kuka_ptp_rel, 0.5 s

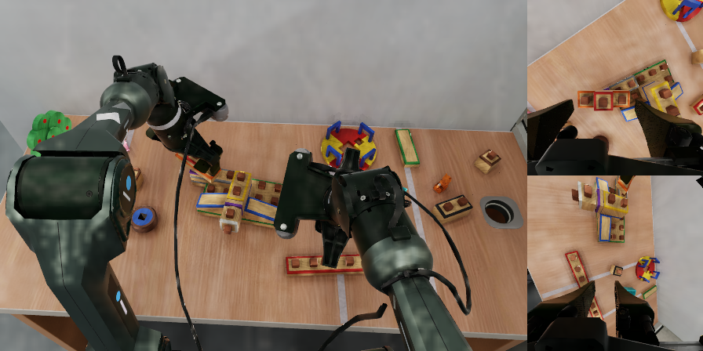R joints 10 58 -40 -5 50 -67, 230 -116 147, 44 4 -90, 89 -18 43, 29. L joints 1 101 -71 -13 55 43, 371 129 91, 20 -17 -96, -58 -82 3, 99. Camera -112 -31 712, 58 3 -81, 6 -100 0

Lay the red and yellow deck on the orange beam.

R: PTP_REL {A1 -0.26, A2 7.80, A3 -4.85, A4 -4.62, A5 -0.15, A6 22.06}
R: GRIP(28.0)
L: PTP_REL {A1 0.09, A2 -0.26, A3 0.07, A4 -0.01, A5 0.24, A6 0.05}
L: GRIP(99.8)
